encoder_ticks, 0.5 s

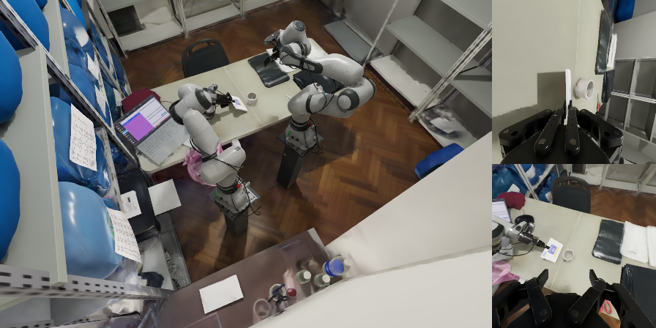R joints -1 -65 -10 -163 -6 126 -7, 344 -373 389, 47 1 -88, 2 -100 -1, 89. L joints -1 52 -36 -101 -49 143 31, 499 -178 62, -25 -78 -58, -13 -56 82, 7. Camera -511 654 1440, 35 -34 -87, -69 -72 0
2036,1310,1938,191,1982,3483,1972,89,2035,2635,1641,904,1492,3669,2406,7

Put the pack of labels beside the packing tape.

2036,1310,1938,191,1982,3483,1972,89,1983,2647,1684,927,1529,3714,2382,41
